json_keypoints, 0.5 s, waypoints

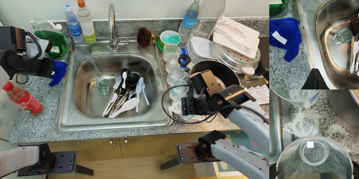R 162 -272 113, 32 -3 -95, -4 -100 1, 74. L 327 285 198, 55 -15 -82, -25 -97 1, 0. Camera -87 5 733, 48 -7 -87, -7 -100 4
{"right": {"points": [123.8, -268.4, 227.2, 163.7, -224.7, 112.8, 159.6, -318.6, 114.1]}, "left": {"points": [261.1, 303.1, 296.8, 324.1, 275.8, 197.9, 329.1, 295.2, 197.8]}}

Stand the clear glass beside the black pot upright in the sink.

{"right": {"points": [199.4, -79.0, 219.7, 232.3, -33.6, 107.4, 250.6, -105.3, 108.1]}, "left": {"points": [261.2, 303.0, 296.5, 324.2, 275.8, 197.6, 329.2, 295.1, 197.5]}}
